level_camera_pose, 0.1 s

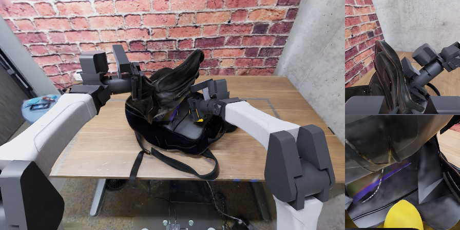R 105 539 510, -41 62 67, 86 2 51, 55. L -59 342 447, 91 13 40, 39 13 -91, 14. Camera 641, -1 72 69, 100 1 0
R526635378459562567586502551055 L485586362591513540539513409014

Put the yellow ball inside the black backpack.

R526639377460564565586502551013 L485586362591513540539513409000
